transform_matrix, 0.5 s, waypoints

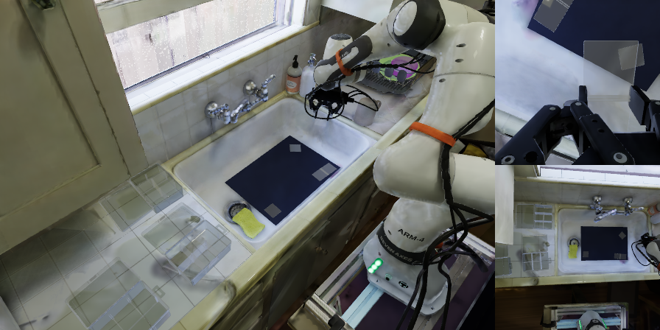R 530 -374 48, 2 -1 -100, 86 51 1, 46. Camera -49 565 868, 51 -46 -73, -67 -74 0
matrix: -0.512 0.859 0.019 0.530 0.859 0.512 -0.008 -0.374 -0.017 0.012 -1.000 0.048; gripper: 0.046

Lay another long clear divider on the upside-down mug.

matrix: -0.839 0.544 0.003 0.494 0.544 0.839 0.005 -0.426 0.000 0.006 -1.000 0.131; gripper: 0.006
